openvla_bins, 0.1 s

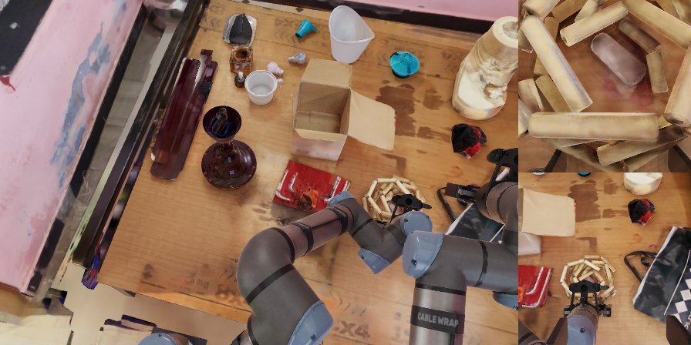R 463 48 963, 12 -3 99, 97 23 -11, 87. L 414 186 1411, 8 18 98, 96 24 -12, 87. Camera 1363, 0 -43 -90

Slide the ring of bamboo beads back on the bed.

128 128 128 128 128 128 254 127 130 125 128 128 128 255
